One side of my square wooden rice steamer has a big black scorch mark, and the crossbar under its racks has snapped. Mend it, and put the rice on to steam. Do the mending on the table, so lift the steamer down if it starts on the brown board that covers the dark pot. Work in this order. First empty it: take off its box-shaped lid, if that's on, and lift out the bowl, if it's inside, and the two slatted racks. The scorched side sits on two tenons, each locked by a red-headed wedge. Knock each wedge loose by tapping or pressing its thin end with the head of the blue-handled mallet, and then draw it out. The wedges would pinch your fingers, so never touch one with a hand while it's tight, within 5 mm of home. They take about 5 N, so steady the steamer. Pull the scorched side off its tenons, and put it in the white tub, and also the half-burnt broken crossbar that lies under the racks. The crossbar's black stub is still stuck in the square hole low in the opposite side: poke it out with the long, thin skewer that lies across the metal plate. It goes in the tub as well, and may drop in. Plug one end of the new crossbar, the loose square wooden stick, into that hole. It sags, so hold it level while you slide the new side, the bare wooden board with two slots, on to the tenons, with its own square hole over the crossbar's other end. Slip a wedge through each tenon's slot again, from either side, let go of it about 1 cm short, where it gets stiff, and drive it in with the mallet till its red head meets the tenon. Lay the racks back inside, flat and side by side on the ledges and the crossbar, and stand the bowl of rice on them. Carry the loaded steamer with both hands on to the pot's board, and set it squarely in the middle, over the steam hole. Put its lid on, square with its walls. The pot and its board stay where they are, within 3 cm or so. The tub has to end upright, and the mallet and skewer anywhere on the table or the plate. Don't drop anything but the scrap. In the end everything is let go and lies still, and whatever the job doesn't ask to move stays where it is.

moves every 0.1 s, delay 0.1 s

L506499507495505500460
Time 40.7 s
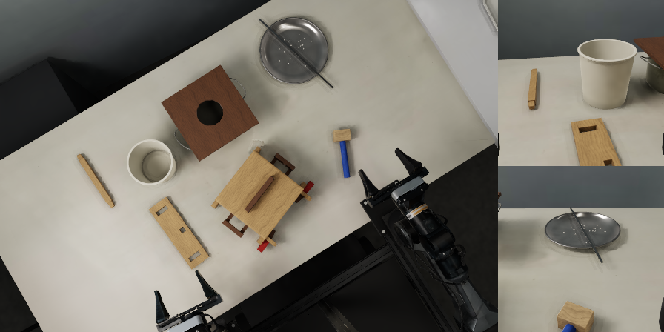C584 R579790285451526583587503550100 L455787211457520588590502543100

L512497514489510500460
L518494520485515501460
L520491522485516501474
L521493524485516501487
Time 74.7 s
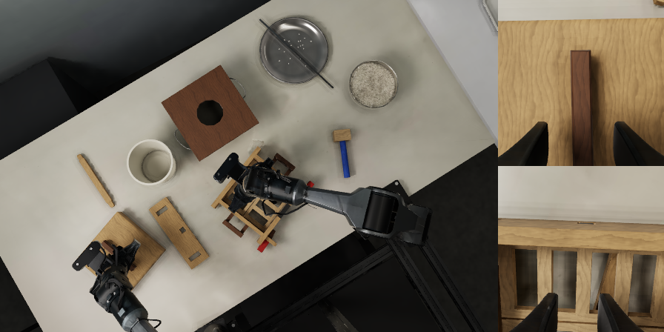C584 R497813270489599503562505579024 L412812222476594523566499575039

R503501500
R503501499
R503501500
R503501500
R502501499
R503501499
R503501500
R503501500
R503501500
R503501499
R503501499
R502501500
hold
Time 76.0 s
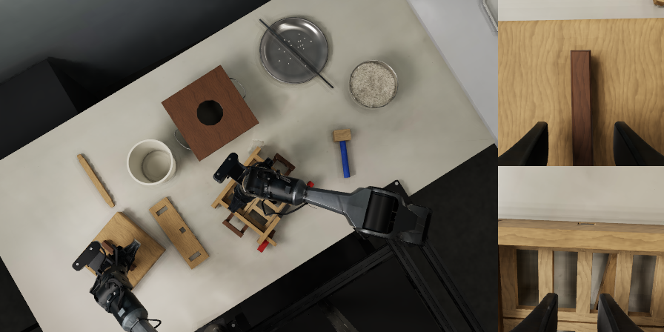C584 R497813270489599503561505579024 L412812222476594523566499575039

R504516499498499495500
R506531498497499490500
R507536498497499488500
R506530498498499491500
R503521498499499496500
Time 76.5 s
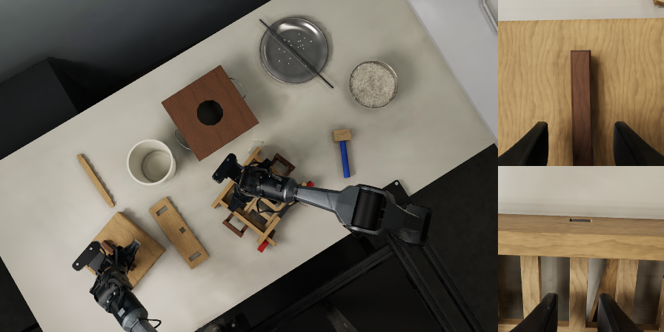C584 R498822269498600501562501579024 L412812222476594523566499575039

R501513499
R501510499
R501508499
R502508499
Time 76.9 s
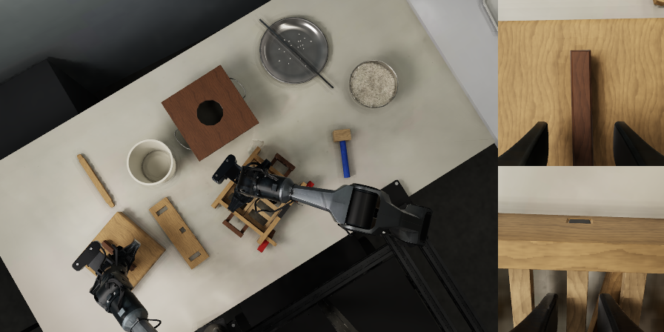C584 R499825269500600500562500579024 L412812222476594523566499575039

R502506499499500499483
R502505499499500499483
R502504499500499499493
R502504499
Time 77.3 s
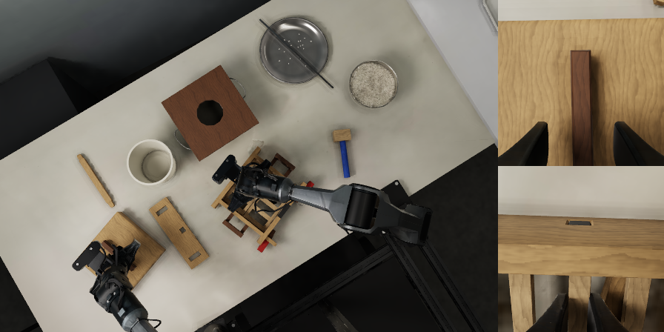C584 R499826269500600500562500579011 L412812222476594523566499575039

R502504499
R502504499
R501499499
R501493499
R500485499500500501490
R499476500501500504490
R499467500502500508504
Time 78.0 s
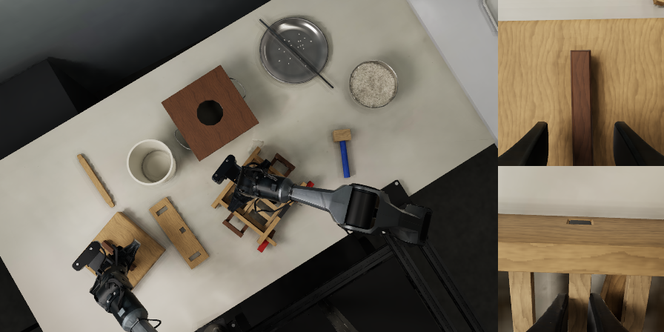C584 R499825269500600500562500579011 L412812222476594523566499575039

R500461500502500510500
R501473500501500507490
R500486501501500504490
R501496501
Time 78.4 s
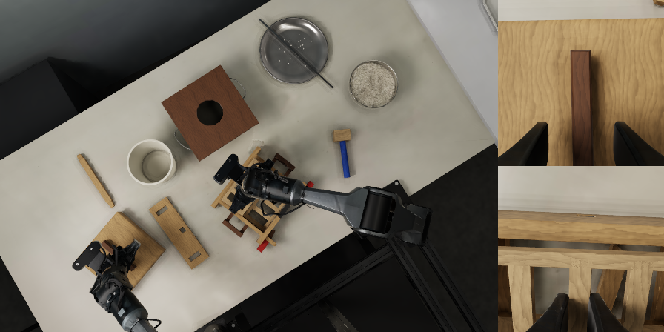C584 R498815269492600502561503579011 L412812222476594523566499575039

R501498501
R501498501
R500497501
R500497501
R500497501
R500497501
R500497501
R500497501
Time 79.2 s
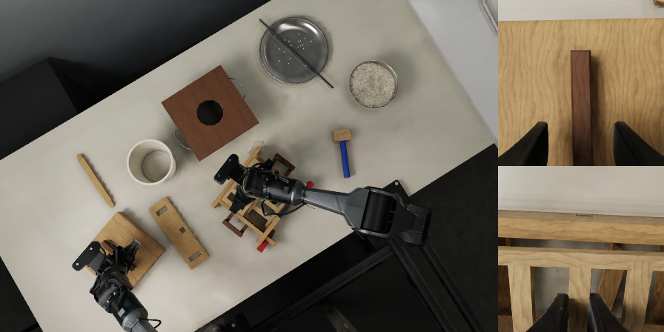C584 R498814269492600502561503579011 L412812222476594523566499575039

R501498501
hold
hold
hold
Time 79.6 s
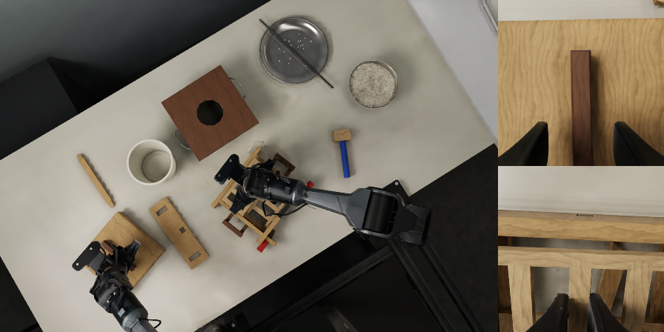C584 R498814269491600503561504579012 L412812222476594523566499575039

hold
R512486513501500501490 L515484508499500499486
R524472526502499502490 L530468515498500497486
R530473534 L539470520498500496492
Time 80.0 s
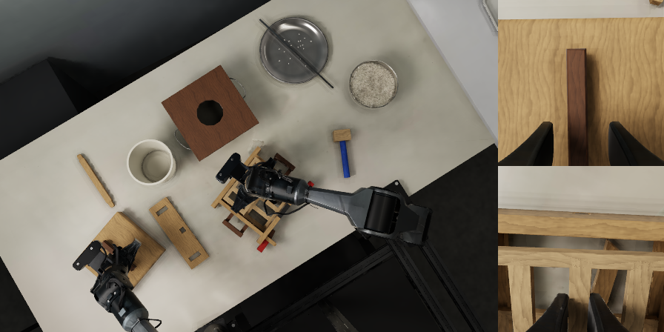C584 R500812271490599503561504579012 L414810224477595522566498576030

R531482534 L540481520498500495500
R532492531 L540491519497500495500
R532500528499499496490 L539498518497499495500
R532503528499499496490 L539503518497499496500
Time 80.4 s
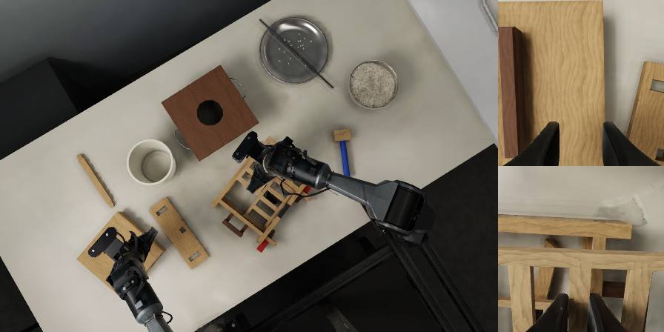C584 R509805283487599506560503580012 L427803231482596520566496575025

R532505527499499496490 L538506519498500496500
R522504517498499497490 L526505513498500497500
R522502517498499497490 L526506512497500497500
R525500519 L530507514497500497500
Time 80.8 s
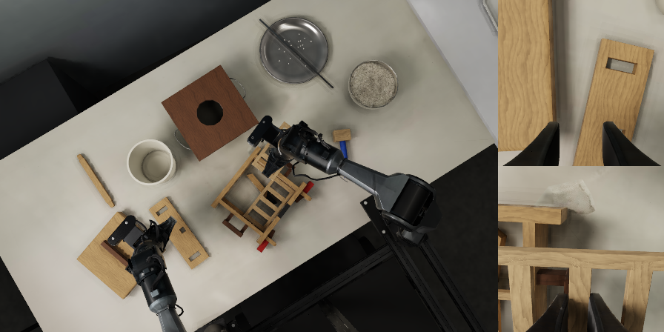C584 R518806293491599506560501580011 L439804237486597519566495575025

R531500524499500497490 L537508517497500496500
R523500516 L526507512497500497500
R523505516498500498490 L527505511497499498500
R525509518498499497490 L532503513497499497500
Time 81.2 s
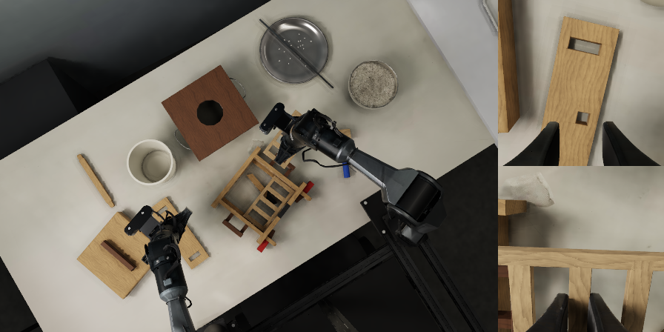C584 R526806300492599506560500580012 L448805242489598517566494575025

R530512522498499497490 L538502516497499497500
R521509515498499498490 L527502511497500498500
R517517514497499498490 L528504511497500498500
R516525515497498497490 L532505512497500497500
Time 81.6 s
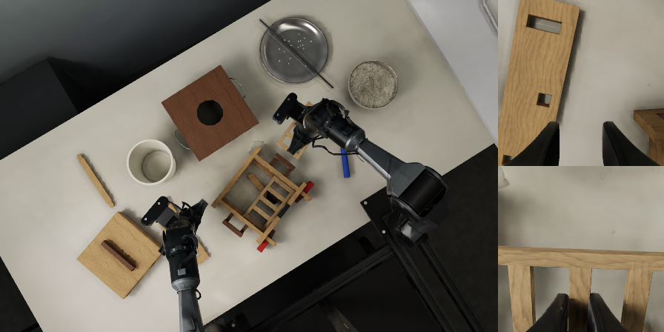C584 R535808306494600505559499580012 L459805247492598515565493576025

R519533518497498497490 L538505515497499497500
R513526512497499497490 L528504510497499498500
R511528511497499498490 L529506510497499498500
R511532512498499498490 L533508510497499498500
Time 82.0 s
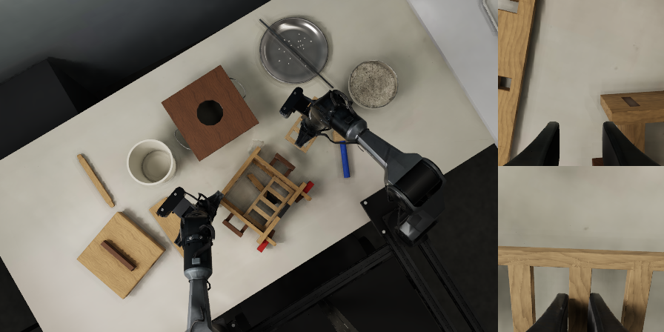C584 R540816312497600502558500581012 L468805251494599514565493576025

R514538515497498498490 L540510512497499497500
R511529510498499498490 L529508507497499498500
R507523506 L530508506497499498500
R503520502 L535509506497499497500
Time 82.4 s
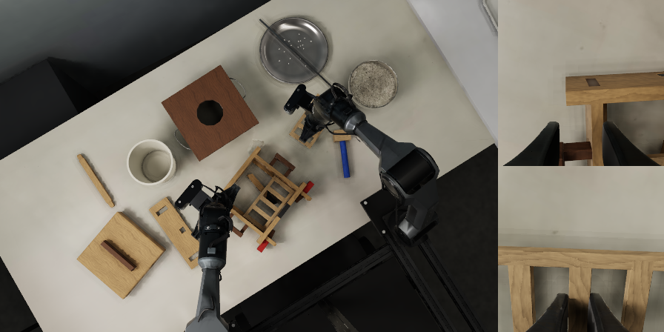C584 R544825316499600501557500582012 L479807255496599513565493576025

R502522502 L543510508496499497500
R502518501 L531509505497499498500
R502513500 L532508502497498498500
R501509499 L536508501496498498500
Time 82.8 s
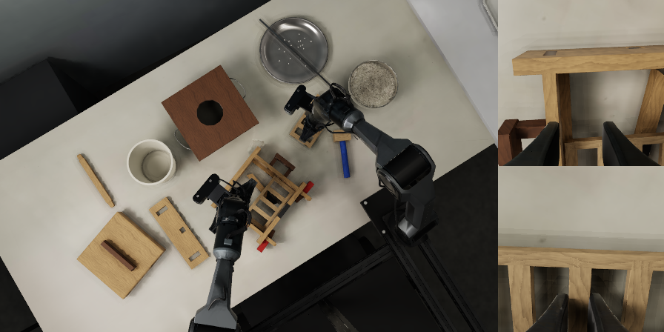C584 R545830317499600501557499582012 L490809258498599511564493576025

R501509499 L541508501496498497500
R501508498 L532507499496499498500
R501507498 L527507497497499498500
R501506498 L523507496497499499500
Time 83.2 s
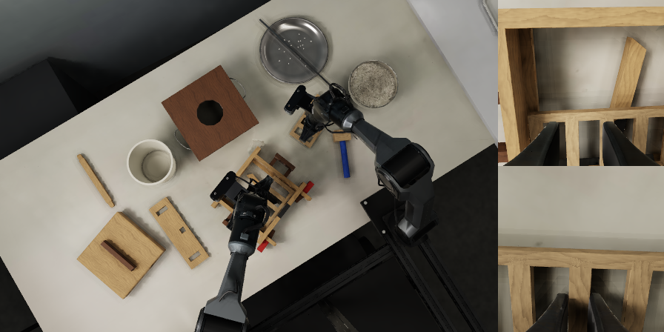C584 R545831317499600502557499582012 L500811259500600509563493577025

R501505498 L522508496497499499500
R501505498 L520507496497499499500
R501505498 L517507495497499499500
R501505498 L514506495497499499500
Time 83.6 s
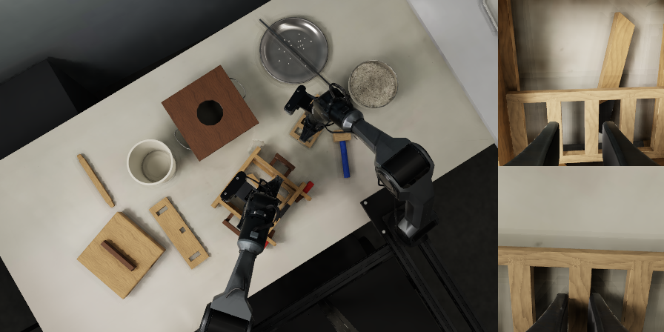C584 R545831317499600502557499582012 L507812259502600508562493578025

R501505498 L512505496
R501504498 L511505496
R500502499 L511505496
R500501499 L511505496
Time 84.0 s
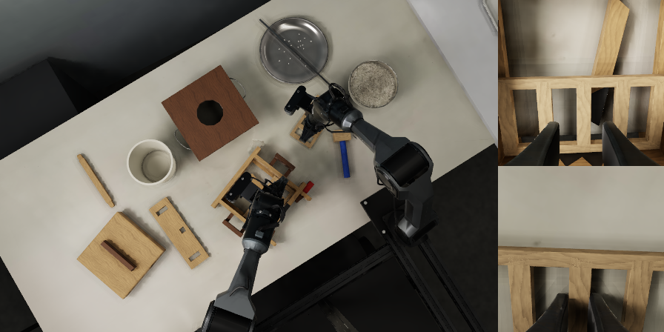C584 R545832317500600501557500582012 L510813259502600507562493578025

L509505497
L506504497
L503504497
L503503497
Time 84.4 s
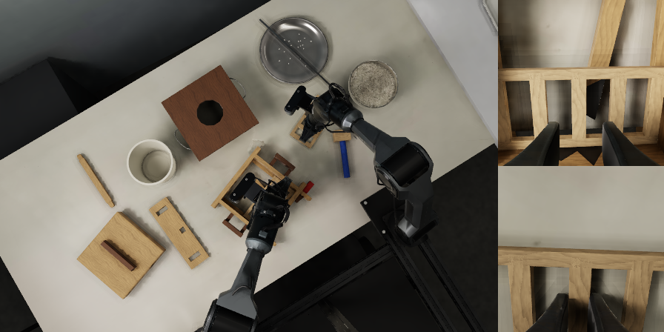C584 R545832317499600501557500582012 L512813258502600507562493578025

L503503497
L502503497
L502503497
L502503497
L502503498
L502503497
L502503497
L502503498
L502503498
L502503498
L502502498
L502501499
L502501499
L502501499
L501501499
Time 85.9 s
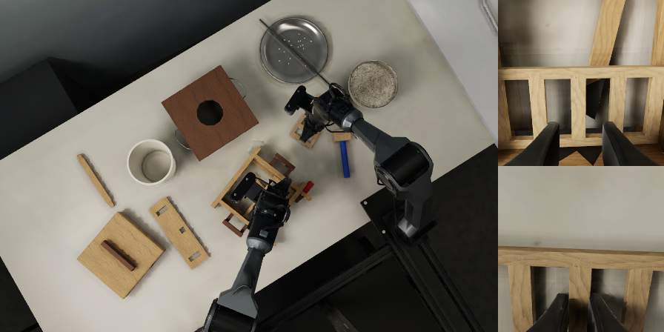C584 R545832317499600501557500582011 L512814258502600506562494578025

L501501499
L501501498
L501501498
L501502498
L501502498
L501501498
L501502498
L501502498
L501502498
L501502498
R500500500499500500504 L501502498
R500500500499500500515 L502516498497499501500
R500500500500500500514 L503531498494499502500
R500500501500499500509 L503534498494500502500
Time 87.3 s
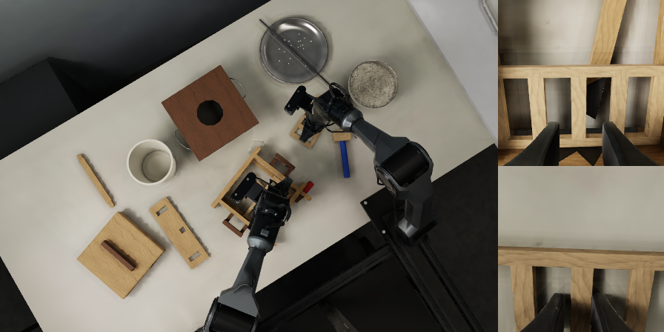C584 R545832316499600500558501582020 L513816258501600504561496579025

R502500502 L502527498497500501500
R502500502 L501520500
R504486500501501499500 L500513501
R505471498502503500500 L500510501
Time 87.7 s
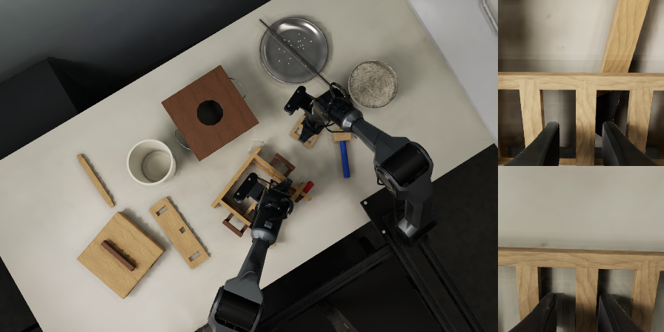C584 R544832316498600499558502581025 L513824257500600499561501579025

R506465498502504500500 L500508500
R510466494505510502513 L500506500
R514471490506517504513 L500506499
R518477488507521505506 L500504499500500500481
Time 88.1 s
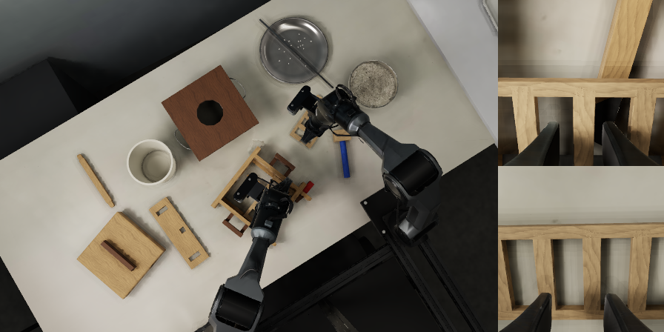C584 R546825313497600499564502577034 L513826257500600500561500579025

R517480489509523506500 L500503499500500500481
R517483490509523507500 L500503499500500500493
R517486490509523507500 L499503499
R517490491509523507500 L499503499
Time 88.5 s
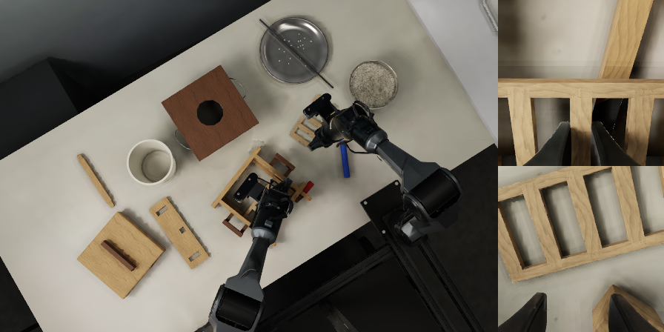C584 R553821306494600505582502558037 L513826257500600500561500579011

R517491491509523508500 L500503499
R518492491510523508500 L499497499
R518493490509523509500 L499492499
R517493491509522509500 L499485500
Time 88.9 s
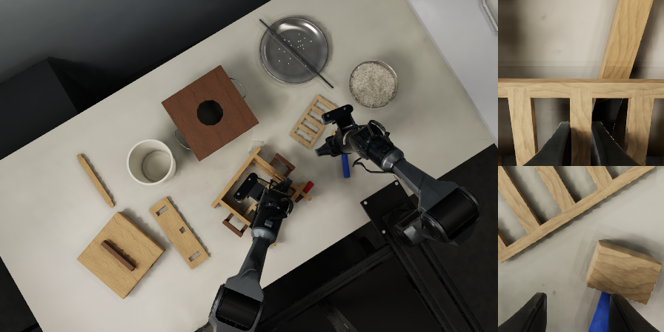C584 R559820300490599514594505533037 L513826257500600500561500579011

R515494492508519508500 L500479501502500499490
R512493496507515507500 L500477501503500499490
R506493501506508504500 L500478501504500498490
R501492505505503503500 L500480502503500499490
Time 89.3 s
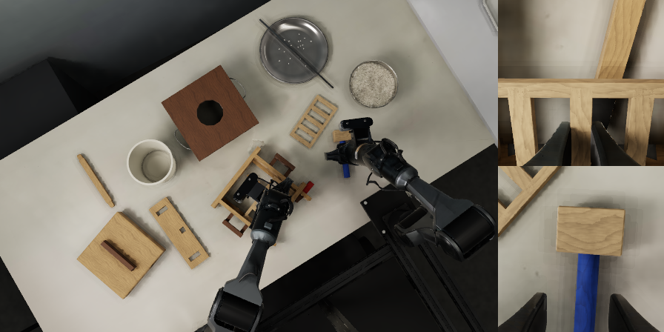C584 R565820295487597520599510512037 L513822257500600500561499579011

R499492507505500502500 L500483502503500499490
R498493507505499501500 L499484501
R498493507504499501500 L499484501503500499490
R498493506504498501500 L499484502503500499490
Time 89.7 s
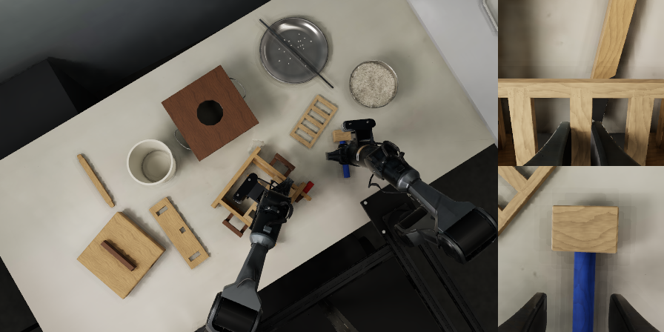C584 R565820295487597522599511510037 L513818257501600502561498579011

R498493506504498501500 L500485502503500499490
R498493506504499501500 L500488502
R498493506504499501500 L499491502
R498493506504498501500 L499492502
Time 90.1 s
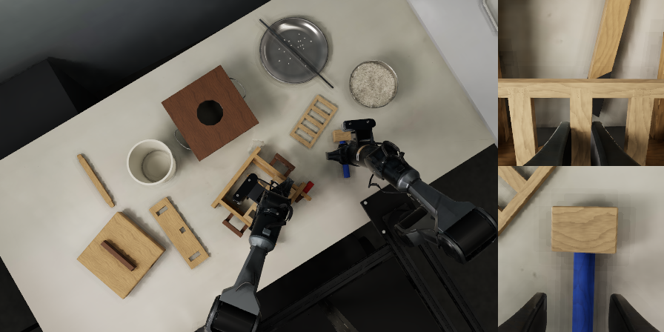C584 R565820295487597522599511510037 L513816257502600503561496579011

R498493506504498501500 L499493502
R498493506504498501500 L499493502
R498493506504498501500 L499493502
R498493506504498501500 L499493502
R498493506504498501500 L499493502
R498493506504498501500 L499495502
R498493506504498501500 L499497502
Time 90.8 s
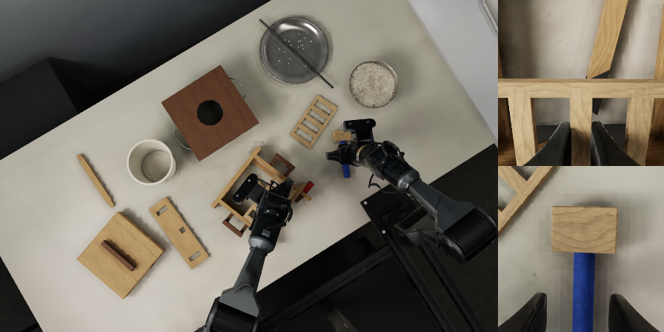C584 R565820295487597522599511510037 L513815257502600504561495579011

R499494505503499501500 L499499501
R499496504
R499497503
R499497503
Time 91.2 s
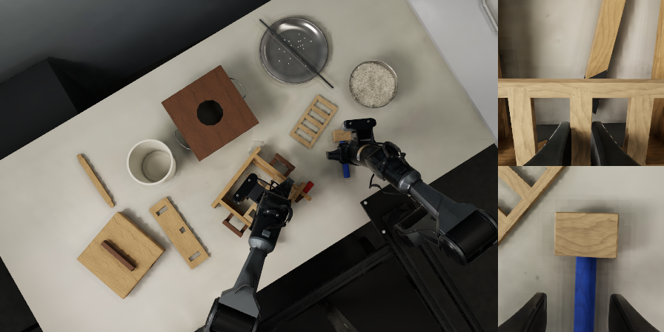C584 R565819296486596524599512510037 L514814257502600505561495579011

R499498503
R499498502
R499497502
R499497503
R499498502
R499498502
R499498502
R499498502
R499510502 L492491491501506500490
R498523502 L485482482501511499490
R499532501 L480478476501515499490
R500528499 L474486472500515499490
R499520498 L470495469499514500490
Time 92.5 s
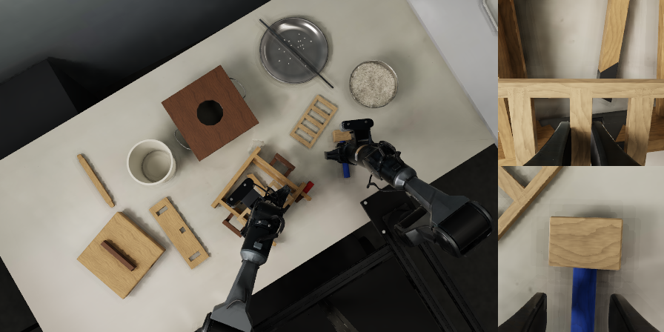C584 R565825297485596525599512511037 L509808253504600507570492571011

R499515498 L467501468498514501490
R500511497 L477502478499510500490
R500509497 L478504479499510500490
R500508497 L475506476500510500490
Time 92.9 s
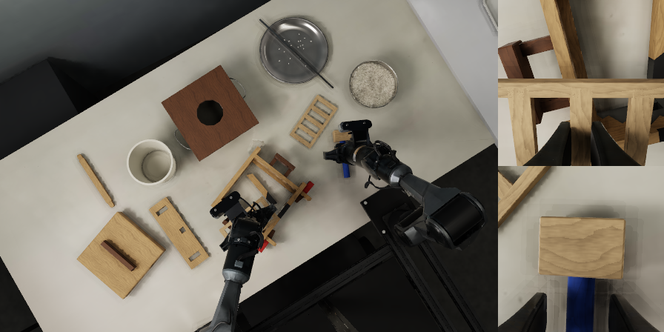C584 R565829298485595526599512511037 L499806243504600505579494561011

R500508497 L471507472500511500490
R500507496 L478506479500508500490
R501506496499500499493 L479506479500509500490
R501505496499500499493 L477507476501510500490
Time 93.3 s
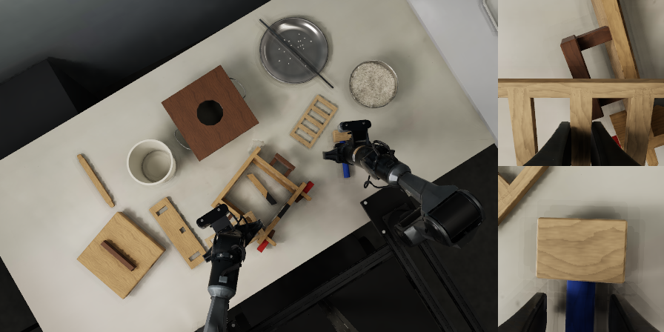C584 R565830298485595526599512511036 L490807235505600504585494552011

R501505496 L473508472501512500490
R500504496 L480506479500509500490
R500504496499500499478 L480508479500509500490
R500504496498500499478 L477510476500510500490
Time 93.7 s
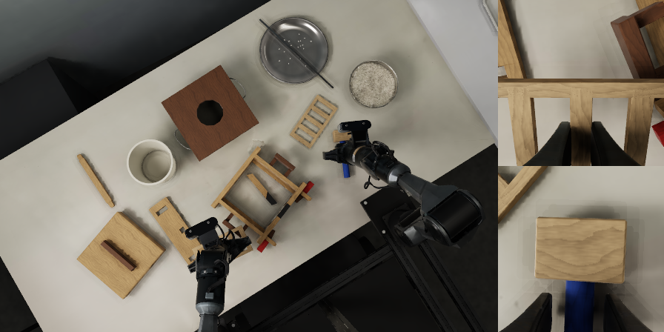C584 R565830298485595527599512511025 L482808227505600504590494542011

R501504496498500499490 L473513471500512501490
R501504496498500499493 L481510479500510501490
R500504496498500499493 L482513479500510501490
R500504496498500499493 L479516476500511501490
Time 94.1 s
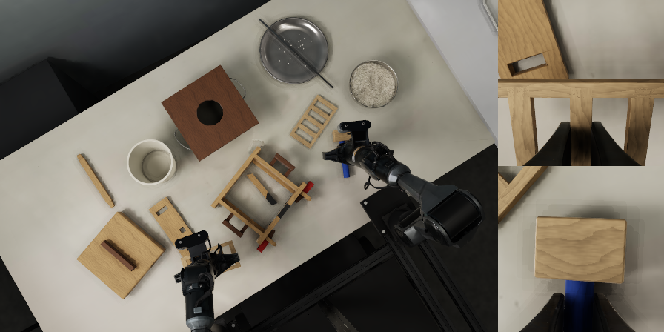C584 R565830298485595527599512511016 L474811218505600503595495532011

R500504496 L475520471499513501490
R500504496 L482516479499510501490
R500504496 L483517480499511501490
R500504496 L481519477500511501490
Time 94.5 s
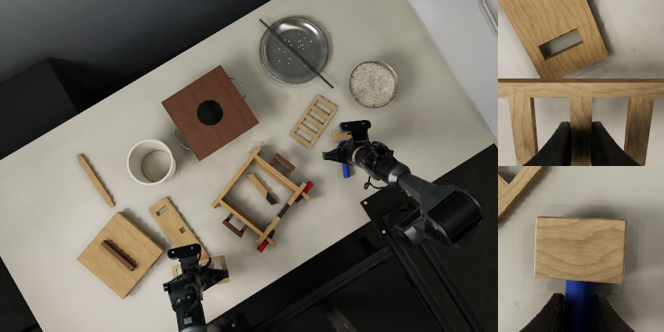C584 R565830298485595527599512511016 L467815210504600501598495521011

R500504496 L477523472499514502490
R501504496 L483518479499511501490
R501501497 L480518481499512502490
R501498497 L477518482499512502490
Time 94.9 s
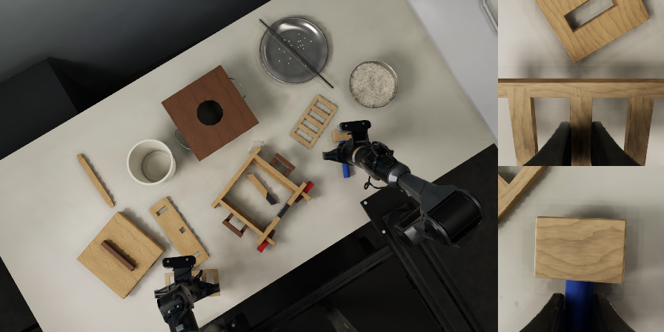C584 R565830298485595527599512511016 L461821203504600501599496509011

R501497497 L477519480498513502490
R501496497 L480518482498512502490
R501495498 L487515486498509501490
R500490499 L491515489498507500490
